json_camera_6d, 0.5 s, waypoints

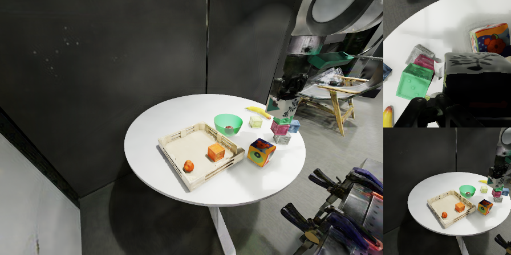R 348 -93 528, 2 83 56, -92 23 -31, 69. Camera 476, -4 -82 -57
{"arm": {"position": [0.348, -0.093, 0.528], "rotation": [0.388, 0.506, -0.770, -0.921, 0.230, -0.313], "gripper": 0.069}}

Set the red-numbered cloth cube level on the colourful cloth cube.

{"arm": {"position": [0.297, -0.013, 0.521], "rotation": [0.587, 0.441, -0.679, -0.809, 0.360, -0.466], "gripper": 0.029}}
